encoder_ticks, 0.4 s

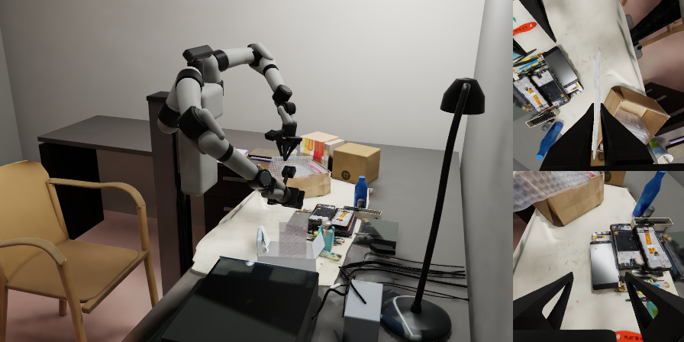R joints -60 52 -91 -94 39 -11 -29, 378 -53 117, 8 78 -62, 100 -8 3, 82. L joints -89 64 -94 -126 11 19 -60, 300 113 228, -10 -16 -98, -89 46 1, 10. Camera 832 -1654 846, -32 88 -34, 94 34 0
1362,2635,1008,974,2497,1928,1721,82,1032,2779,977,616,2175,2259,1368,10

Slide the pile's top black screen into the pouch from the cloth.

1366,2580,1021,1025,2480,1965,1688,89,1031,2782,975,611,2168,2261,1375,0
